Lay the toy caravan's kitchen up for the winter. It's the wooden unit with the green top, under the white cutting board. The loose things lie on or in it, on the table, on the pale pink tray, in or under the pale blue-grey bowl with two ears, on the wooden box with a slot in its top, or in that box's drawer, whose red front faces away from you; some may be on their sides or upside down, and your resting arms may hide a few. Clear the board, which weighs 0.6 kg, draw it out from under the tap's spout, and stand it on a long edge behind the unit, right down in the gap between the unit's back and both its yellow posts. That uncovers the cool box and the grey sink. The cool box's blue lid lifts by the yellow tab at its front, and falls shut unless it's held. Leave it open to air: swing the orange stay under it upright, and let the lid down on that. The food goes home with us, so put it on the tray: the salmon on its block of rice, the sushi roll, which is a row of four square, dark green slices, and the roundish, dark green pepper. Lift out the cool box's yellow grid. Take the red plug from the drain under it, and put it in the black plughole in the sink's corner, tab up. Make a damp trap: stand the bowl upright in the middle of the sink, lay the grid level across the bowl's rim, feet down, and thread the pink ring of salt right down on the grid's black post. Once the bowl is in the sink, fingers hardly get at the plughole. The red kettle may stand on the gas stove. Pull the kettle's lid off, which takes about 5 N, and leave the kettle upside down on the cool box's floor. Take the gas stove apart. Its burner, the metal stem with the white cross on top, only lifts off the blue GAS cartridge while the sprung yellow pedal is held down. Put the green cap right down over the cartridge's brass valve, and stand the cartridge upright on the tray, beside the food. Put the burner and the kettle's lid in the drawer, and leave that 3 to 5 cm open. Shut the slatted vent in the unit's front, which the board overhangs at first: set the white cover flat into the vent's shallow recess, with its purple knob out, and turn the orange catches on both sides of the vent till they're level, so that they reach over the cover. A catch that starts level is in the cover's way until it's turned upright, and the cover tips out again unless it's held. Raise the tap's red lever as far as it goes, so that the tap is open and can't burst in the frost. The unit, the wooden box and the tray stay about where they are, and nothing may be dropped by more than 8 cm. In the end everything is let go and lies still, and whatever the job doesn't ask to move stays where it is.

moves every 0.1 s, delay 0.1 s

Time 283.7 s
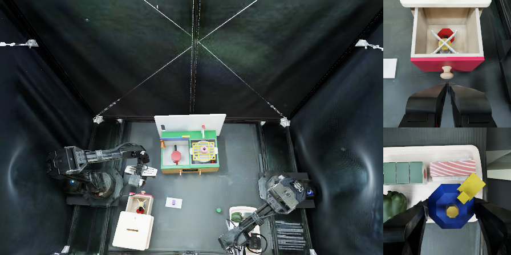C565 R569795239553585498497500400056 L444784298493583445599501488000

R504526502 L497512477
R505525503 L497506476
R504521502 L497502474
R504519502 L497500473
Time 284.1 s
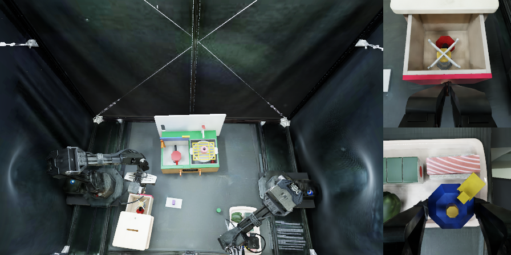C565 R569802239553585498497499400056 L443788291492583445599501487000

R504514502 L496499472
R504510503 L496499472
R505507503 L497499476
R505506503 L498498480
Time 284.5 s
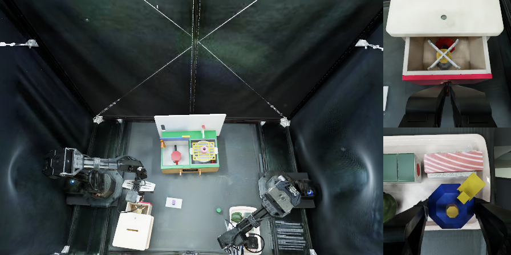C565 R569804239553585498497499400056 L442788282492583445599501487000

R505506503502500498514 L500499488
R505506503502500498510 L500499494
R503504502501500498509 L501499498
R503504502 L500499498
